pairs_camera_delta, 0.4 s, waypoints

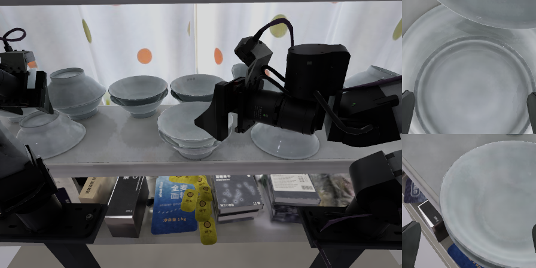R 26 -46 449, -78 -27 57, 63 -42 65, 86. L -483 -71 620, -1 16 99, 100 -1 1, 86. Camera 408, -1 -81 -59

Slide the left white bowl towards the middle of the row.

R: position x=+2 y=+5 z=+5 rotation rx=+1.3 ry=+0.9 rz=-0.4 grip=+1 | L: position x=+2 y=-9 z=-2 rotation rx=+1.8 ry=+2.2 rz=+0.2 grip=+1
